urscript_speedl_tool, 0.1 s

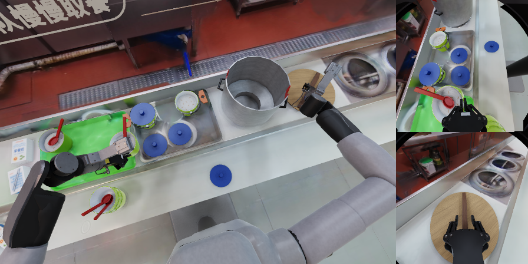R 554 777 507, 46 59 67, 82 0 -57, 40. L -278 723 164, 32 88 35, 40 20 -89, 3. Camera 845, 0 94 34, 100 0 0

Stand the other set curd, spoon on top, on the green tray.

speedl(in_tool([0.000, 0.000, 0.000, 0.00, 0.00, 0.00]), a=5) # right
rq_move(109) # right
speedl(in_tool([-0.230, -0.256, 0.001, 0.38, -0.25, -1.01]), a=5) # left
rq_move(255) # left
